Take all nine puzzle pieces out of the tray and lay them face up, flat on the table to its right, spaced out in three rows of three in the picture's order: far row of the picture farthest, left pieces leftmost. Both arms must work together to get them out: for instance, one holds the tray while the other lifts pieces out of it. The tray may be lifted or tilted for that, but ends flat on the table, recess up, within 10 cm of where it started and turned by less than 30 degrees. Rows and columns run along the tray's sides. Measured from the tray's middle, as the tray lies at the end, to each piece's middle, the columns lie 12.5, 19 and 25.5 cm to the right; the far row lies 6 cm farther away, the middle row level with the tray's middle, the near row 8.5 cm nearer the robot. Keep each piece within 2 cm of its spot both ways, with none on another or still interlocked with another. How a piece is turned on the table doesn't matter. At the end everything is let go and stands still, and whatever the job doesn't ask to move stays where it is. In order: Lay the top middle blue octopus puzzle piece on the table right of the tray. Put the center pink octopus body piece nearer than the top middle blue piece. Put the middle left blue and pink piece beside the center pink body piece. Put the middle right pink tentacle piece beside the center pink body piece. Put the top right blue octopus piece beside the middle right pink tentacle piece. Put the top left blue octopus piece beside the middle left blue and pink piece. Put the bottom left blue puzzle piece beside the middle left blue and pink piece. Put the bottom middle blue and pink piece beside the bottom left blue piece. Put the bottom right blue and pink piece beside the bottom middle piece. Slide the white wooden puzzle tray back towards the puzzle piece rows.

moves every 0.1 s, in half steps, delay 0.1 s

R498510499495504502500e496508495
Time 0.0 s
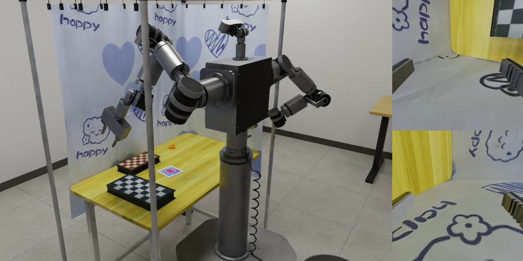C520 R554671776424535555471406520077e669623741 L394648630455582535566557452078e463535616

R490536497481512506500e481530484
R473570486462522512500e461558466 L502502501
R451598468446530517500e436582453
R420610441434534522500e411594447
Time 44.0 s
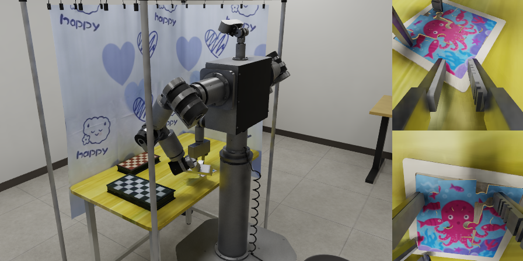C520 R502721702499600500565500576060e552628739 L508720685523561576596500471020e454624614

hold
hold
R501500498498500499486
R501500498498500499486
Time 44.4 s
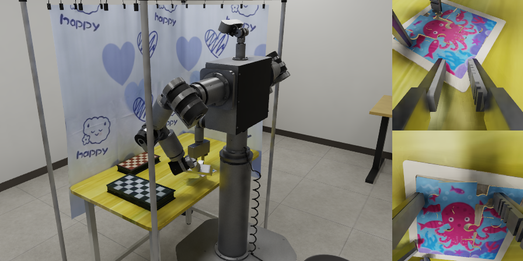C520 R502721702499600500564501577051e552628739 L508720685523561576596500471020e454624614

R502500501
R502496501
hold
hold
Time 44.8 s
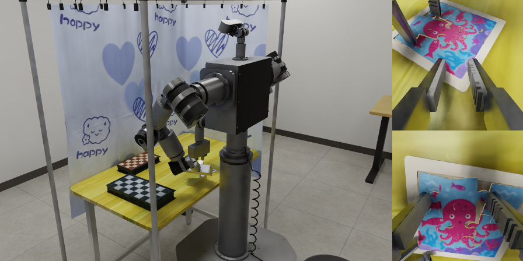C520 R502721702499600499564501577049e552628739 L508720685523561576596500471020e454624614

R498496504
R496492507
R498486504
R500480500
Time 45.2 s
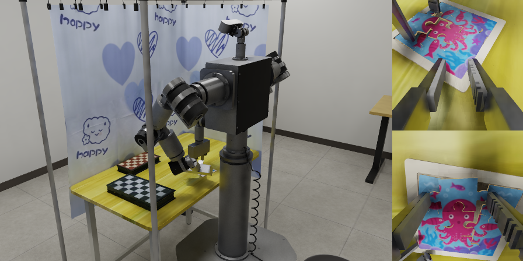C520 R502720702500600499564501577049e552628740 L508720685523561576596500471020e454624614

R500488500
hold
hold
hold
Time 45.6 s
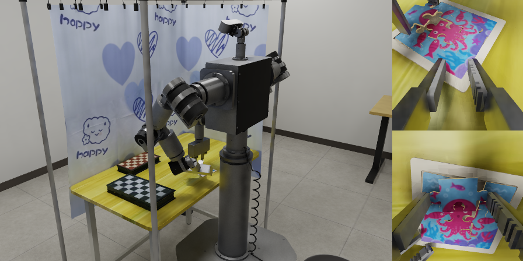C520 R502718702500600499564501577049e552627741 L508720685523561576596500471020e454624614

R493502514500502500500e499498502
R479506550501510498500e500496509
R464510594501518498500e500494518
R459510625501526498500e500490525
R465510646500530500500e501488528
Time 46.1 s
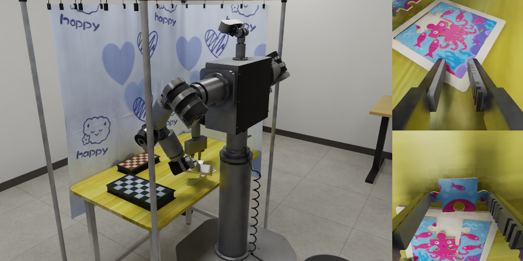C520 R496720721501600500573499568049e552626745 L508720685523561576596500471020e454624614

R474506649499530502500e502490530
R486504639499528502500e500490525
R495502610499522502500e500490518
R500500565500514500500e499494511
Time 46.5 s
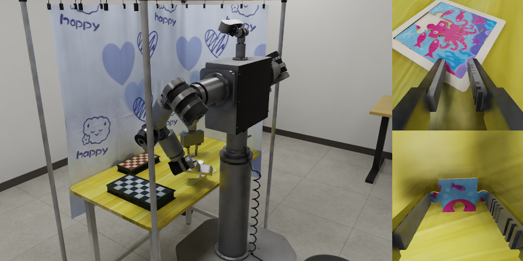C520 R492722751500600500585500552049e552624749 L508720685523561576596500471020e454624614

R501500523e499498502
hold
hold
hold
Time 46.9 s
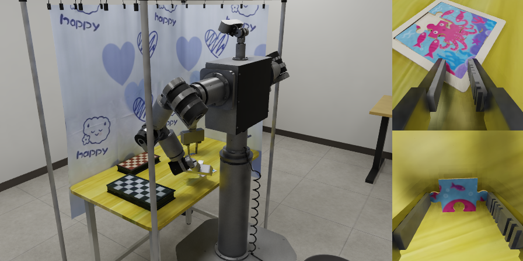C520 R492721754501600500587500550049e552623750 L508720685523561576596500471020e454624614

hold
R500500500500500500507
R500500500500500500507
hold
hold
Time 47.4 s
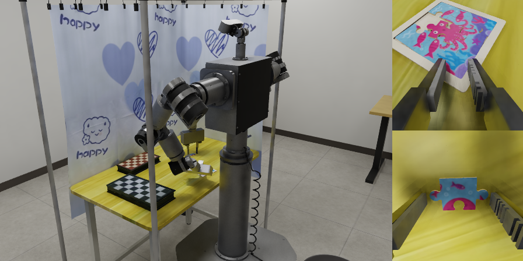C520 R492721754501600500587500550056e552623750 L508720685523561576596500471020e454624614

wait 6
R497498492e503500504
R492496467501494503500e500502500
R490494436501488503500e500504496
R494494411502482501500e495500488
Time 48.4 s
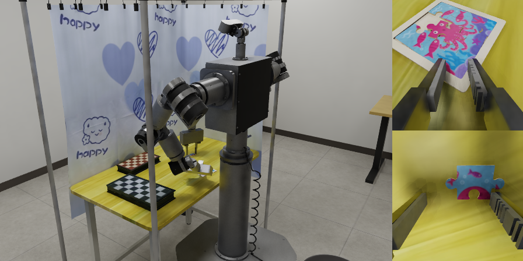C520 R490720747499600500584501554056e551623750 L508720685523561576596500471020e454624614

R505494390502480501500e494500486
R520496375502478501500e496502487
R535498372502476501500e495502484
R551498376500476500500e495502484
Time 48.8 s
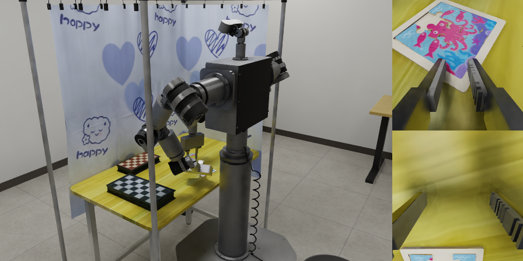C520 R494719720498600501575501567056e550624747 L508720685523561576596500471020e454624614

R560500389499478497500e495502484
R560502412499482497500e497502485
R550500434499486497500e498502490
R532500465499492497500e498502495
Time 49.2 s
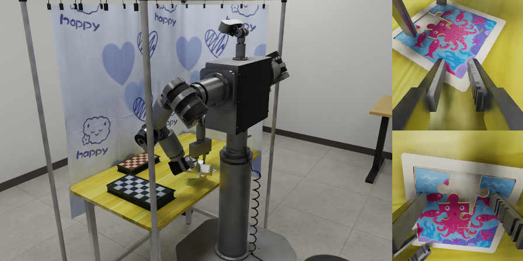C520 R507719700500600500565501576056e549624744 L508720685523561576596500471020e454624614

R510500489e500500500
hold
hold
hold
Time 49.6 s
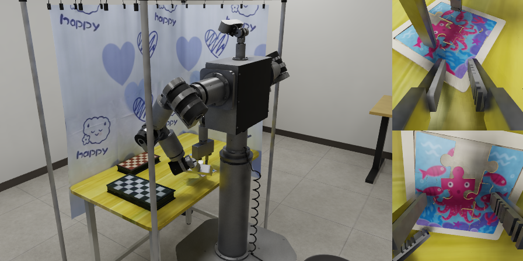C520 R508719698500600499564501577056e549624743 L508720685523561576596500471020e454624614

hold
R502500501500500500483
R500500500500500500483
R500500500500500500495
hold
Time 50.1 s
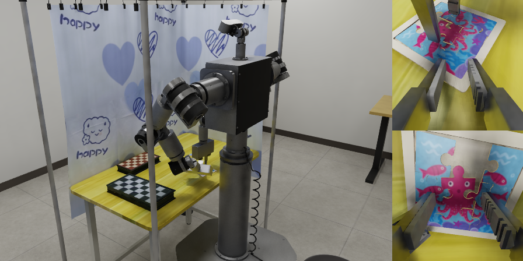C520 R508719698500600499564501577040e549624743 L508720685523561576596500471020e454624614

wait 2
R501506498
R502510496
R501508498
R498506499
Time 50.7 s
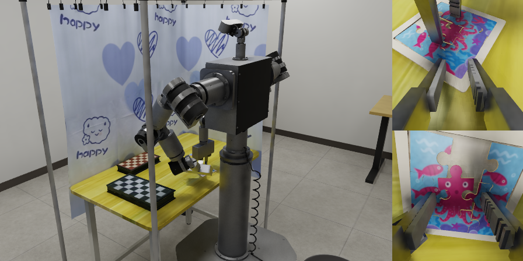C520 R509720698500600499564500577040e550625742 L508720685523561576596500471020e454624614

R498508499
R501504498e509512496
R501502498e509512496
R498506499
